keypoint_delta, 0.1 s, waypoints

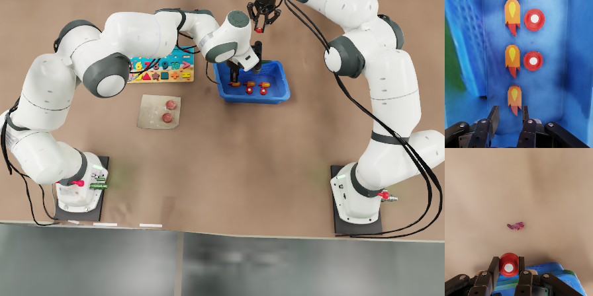R 152 1058 856, -11 94 -33, 95 0 -31, 29. L 48 1131 670, 0 100 0, -5 0 -100, 33. Camera 1190, 0 95 30, 100 0 0

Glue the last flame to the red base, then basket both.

R501500500528501492474501510 L498471499500499501500500492
